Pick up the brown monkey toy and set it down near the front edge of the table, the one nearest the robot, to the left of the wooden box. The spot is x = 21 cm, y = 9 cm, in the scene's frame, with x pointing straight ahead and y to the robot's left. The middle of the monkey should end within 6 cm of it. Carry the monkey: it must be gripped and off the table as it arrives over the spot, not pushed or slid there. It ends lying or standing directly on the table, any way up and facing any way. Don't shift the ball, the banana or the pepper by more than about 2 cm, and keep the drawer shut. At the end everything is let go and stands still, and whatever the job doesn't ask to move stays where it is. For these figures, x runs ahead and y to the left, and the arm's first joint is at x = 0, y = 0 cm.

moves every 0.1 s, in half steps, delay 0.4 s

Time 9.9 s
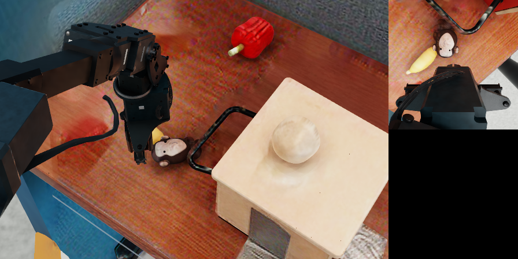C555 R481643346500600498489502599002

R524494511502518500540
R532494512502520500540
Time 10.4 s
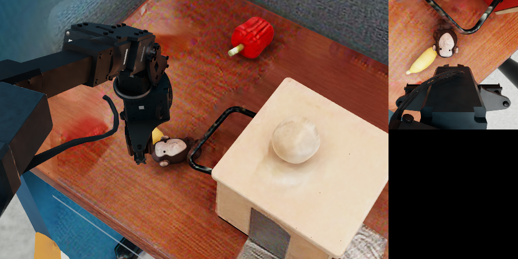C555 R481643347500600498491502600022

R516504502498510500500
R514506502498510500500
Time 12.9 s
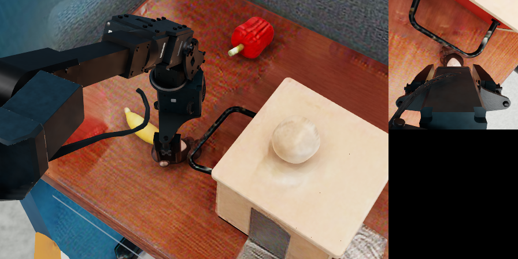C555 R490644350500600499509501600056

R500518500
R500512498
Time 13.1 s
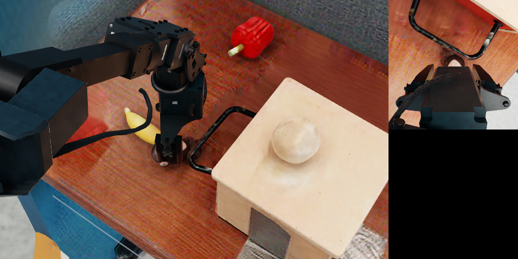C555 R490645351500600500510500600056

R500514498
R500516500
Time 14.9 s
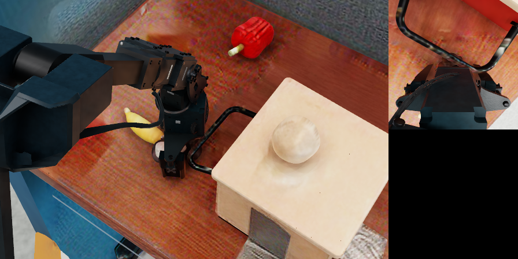C555 R491655351501600500510500599056

R498502498
R496502500
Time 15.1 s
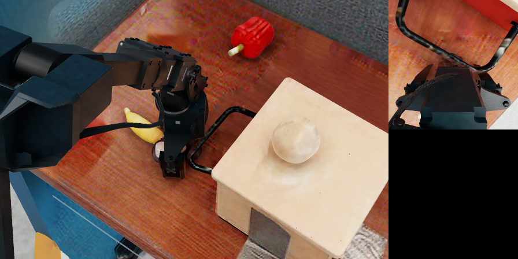C555 R491655351501600500510500599056

R498502498500500500495
R498502498500500500495
R498500502500500500490
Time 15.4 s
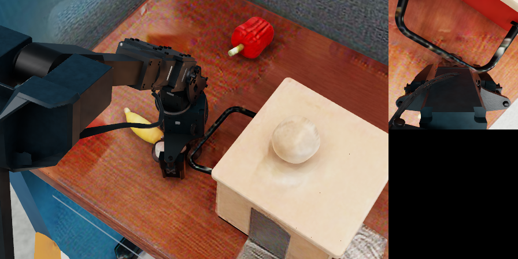C555 R491655351501600500511499599056

R498500502500500500490
R500500500500500500490
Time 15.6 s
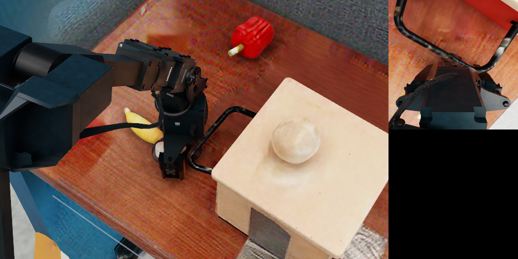C555 R491655351501600500511499599055

R500500500500500500490
R500500500500500500490
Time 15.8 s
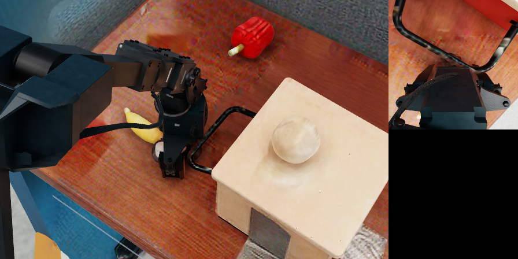C555 R491655351501600501511499599050

R500498502500500500490
R500500500500500500505
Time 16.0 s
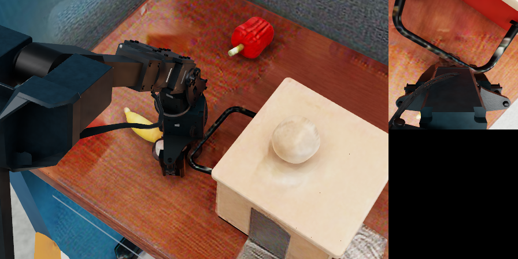C555 R491655351501600500511499599045

hold
R497492506
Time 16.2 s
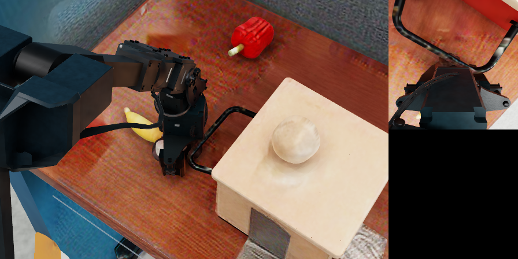C555 R491655351501600500511499599044

R492484513
R488480514500492500500
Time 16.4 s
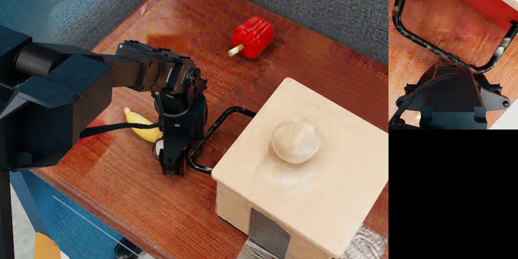C555 R491655351501600500511499599043

R484476516500482500500
R482466514500478500500
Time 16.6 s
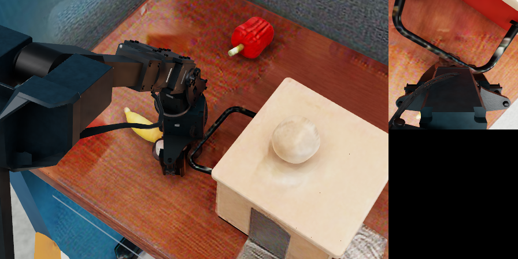C555 R491655351501600500511499599043

R479458513500478500500
R480448500502482500500
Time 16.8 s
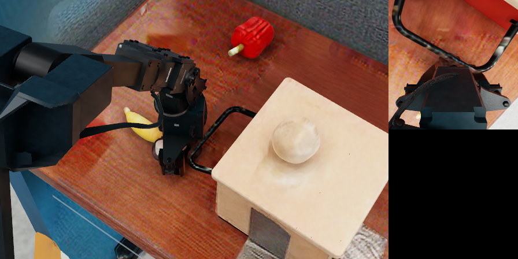C555 R490655351501600500510500599043

R481440490504486498500
R487458493504492498500
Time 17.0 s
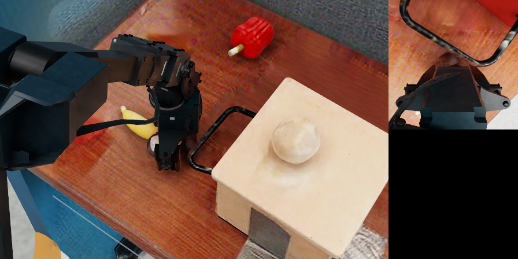C555 R488654352500600499505501600043

R494478501
R496494497
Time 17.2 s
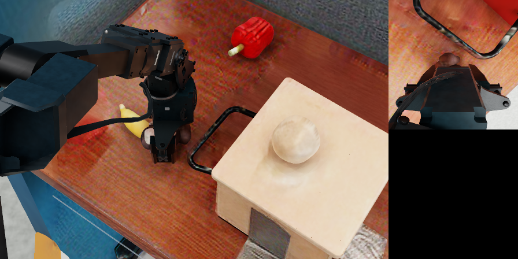C555 R487650352500600498499502600043

R496494497
R496494498
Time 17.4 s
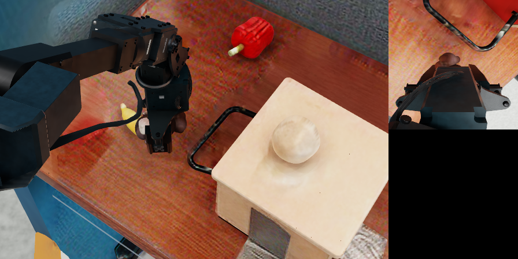C555 R486645353501600501496499600043

R498496498
hold
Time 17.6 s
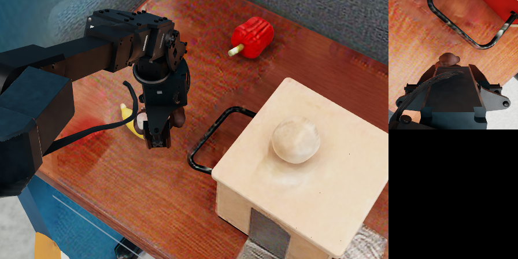C555 R486644353501600502495498600043

hold
hold
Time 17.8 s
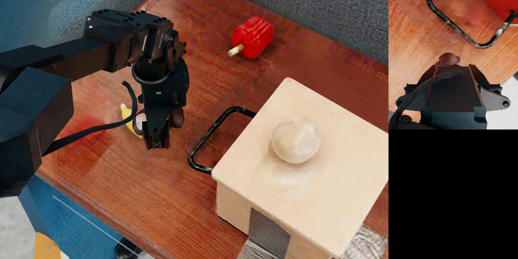C555 R485643353501600501495499600043

hold
hold
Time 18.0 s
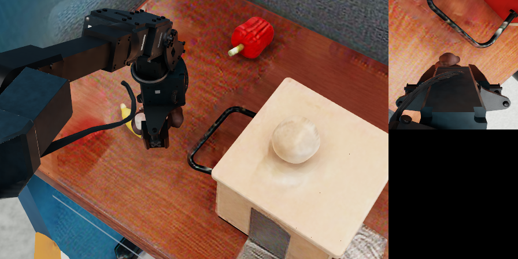C555 R485643353501600502495499600043

R492500485
R486500467
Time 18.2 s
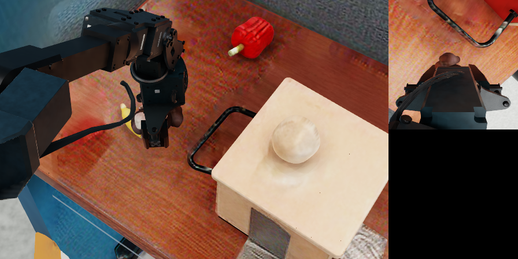C555 R485643353501600502494499600043

R476506453
R471512445
R479510462
R487520475
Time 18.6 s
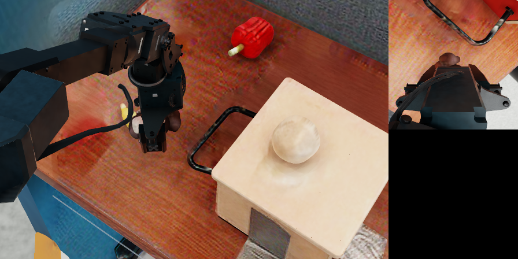C555 R484643350500600500494500600043

R489538477
R489544479
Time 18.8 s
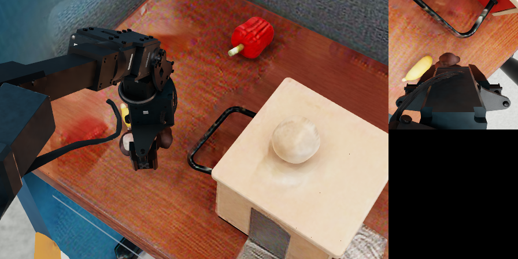C555 R481644344500600498494502600043

R495538491
R498532496
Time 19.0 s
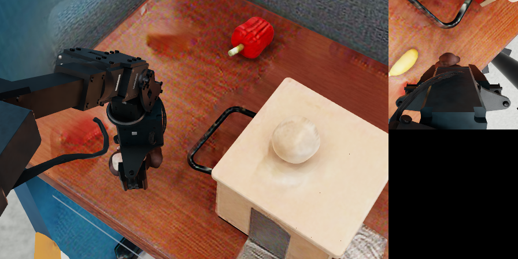C555 R479646340500600499493501600043

R498528498
R500520500
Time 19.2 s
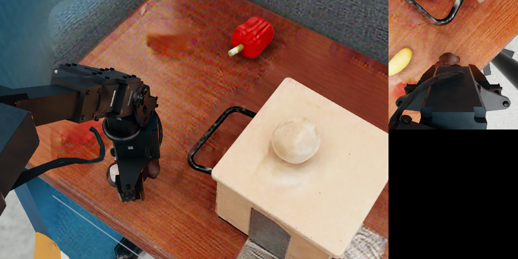C555 R478649338501600501493499600043

R500516500
R500510502500502502514
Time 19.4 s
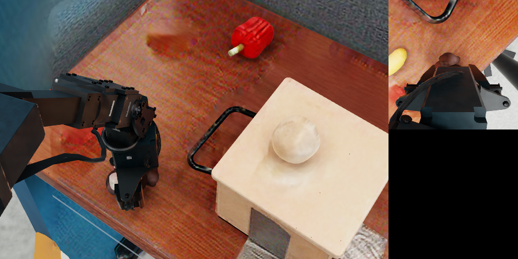C555 R478652337501600501492499600043

R500506502500502502513
R502504502500502500509
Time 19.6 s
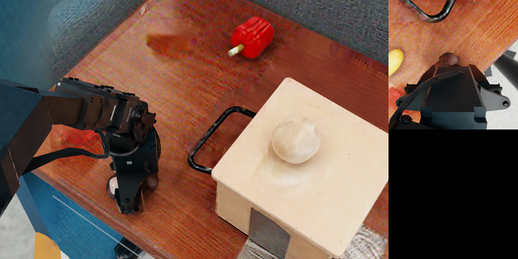C555 R478654337501600501493499600043

R502504502
R502504502
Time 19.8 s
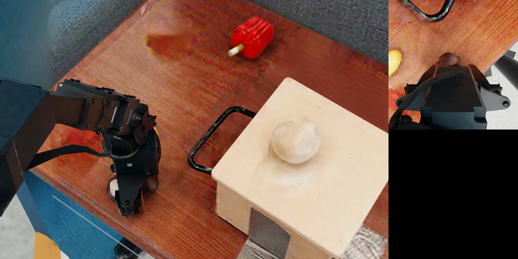C555 R477655337501600501493500600045

R502504502
R500490502
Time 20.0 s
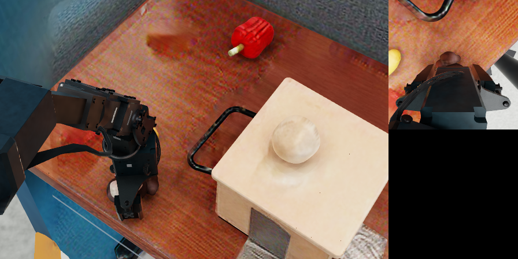C555 R477655337500600500493500600055

R500478500
R502452500
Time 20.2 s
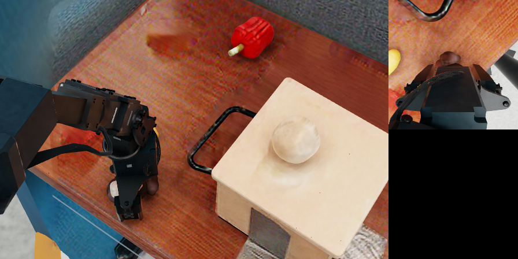C555 R477655337500600500493500600056

R500428500
R500416504
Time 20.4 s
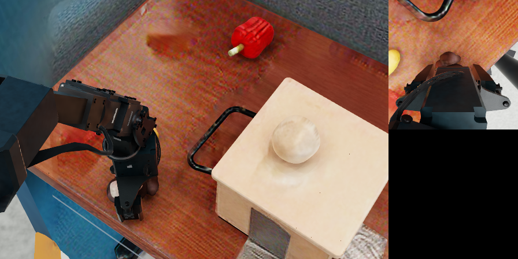C555 R477655337500600500493500600056

R503412506
R504430503
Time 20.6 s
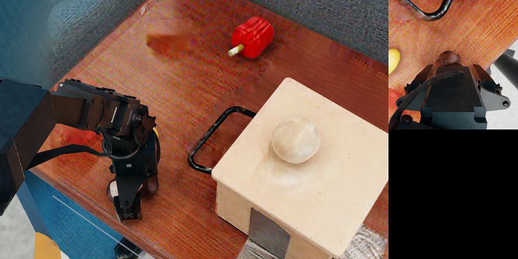C555 R477654336500600499493501600056

R504446503
R502470500
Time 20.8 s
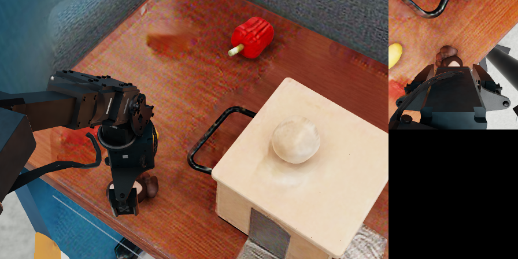C555 R476647336499600498493502600056

R502484500
R502494498
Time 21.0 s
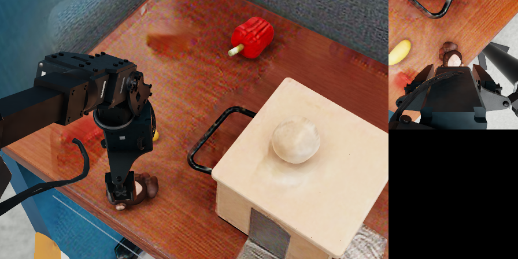C555 R476639336499600499493501600056

R502494498
R502494498
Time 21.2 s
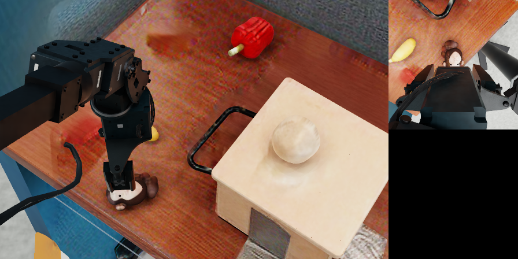C555 R476635337499600499493500600056

R502494498
R500496500
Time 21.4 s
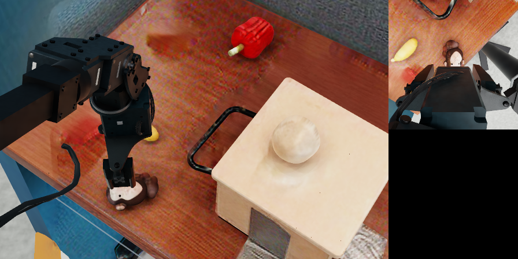C555 R477635337499600500493500600056

hold
hold
hold
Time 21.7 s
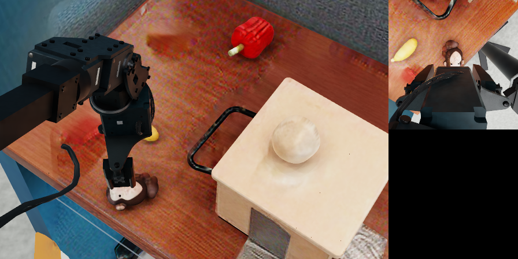C555 R477634337499600500493500600056

hold
hold
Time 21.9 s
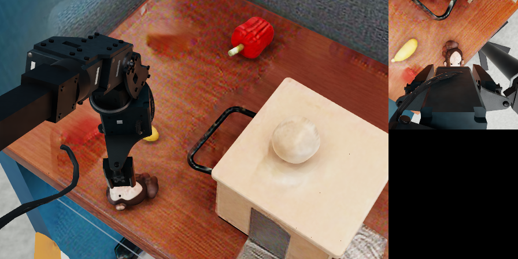C555 R477634336500600500493500600056

hold
hold
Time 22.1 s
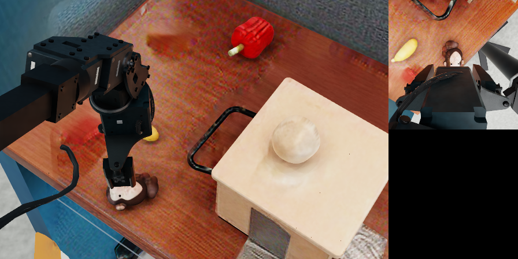C555 R477634336500600500493500600056

hold
hold
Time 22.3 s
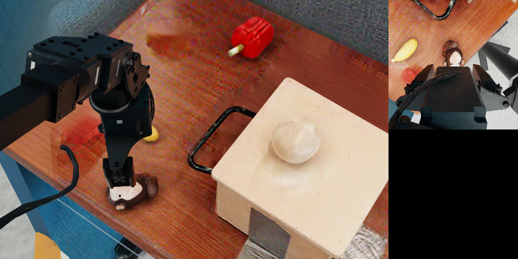C555 R477634336500600500493500600056

hold
hold
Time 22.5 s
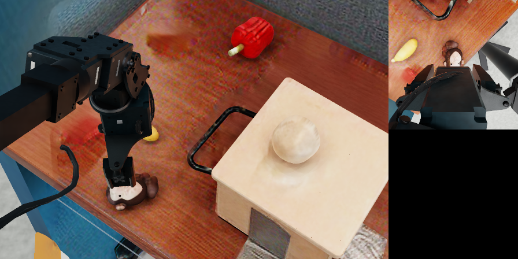C555 R477634336500600500493500600056

hold
hold
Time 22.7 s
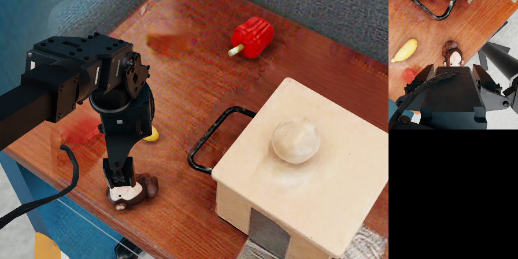C555 R477634336500600500493500600056

done
